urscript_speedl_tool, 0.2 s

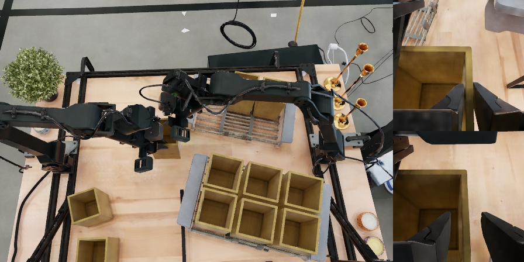R -92 808 356, -62 78 -1, -1 1 100, 25. L -97 816 275, 64 77 0, 1 -1 -100, 6. Camera 1034, 0 93 36, 100 0 0

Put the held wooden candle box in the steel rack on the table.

speedl(in_tool([-0.002, 0.000, 0.044, 0.03, -0.03, 0.02]), a=5) # right
rq_move(202) # right
speedl(in_tool([0.000, 0.000, 0.000, 0.00, 0.00, 0.00]), a=5) # left
rq_move(255) # left
